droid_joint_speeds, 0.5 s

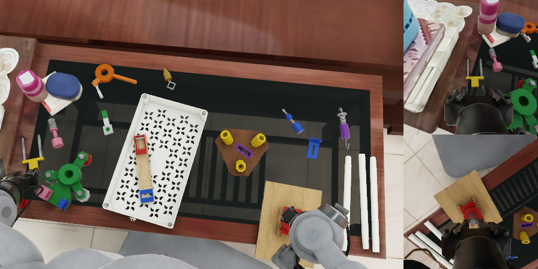R joints -43 43 -32 110 -70 14 -68, 321 -162 81, 22 1 -98, 25 96 7, 20. L joints 77 -9 35 -105 -111 -32 -28, 147 507 42, 38 30 -87, 60 -80 -1, 38. Camera 120 -5 1193, 26 12 -96, 43 -90 0

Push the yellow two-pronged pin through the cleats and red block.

[-0.01, 0.03, -0.03, -0.03, -0.07, -0.03, -0.01, 1.00, 0.00, 0.00, 0.00, 0.00, 0.00, 0.00, 0.00, 0.57]
